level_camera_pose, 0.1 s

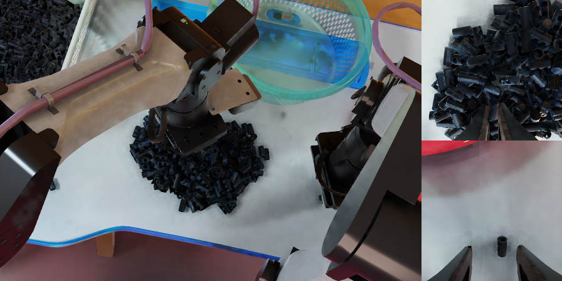R 280 737 275, 1 100 1, 16 1 -99, 36. L 77 714 339, 15 98 9, 51 0 -86, 7. Camera 759, 14 90 41, 99 -15 0
R570684319501600501516501401036 L519679335515598509551500414007

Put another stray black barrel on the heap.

R570686317500600499516499401036 L520679335517598509550500413003
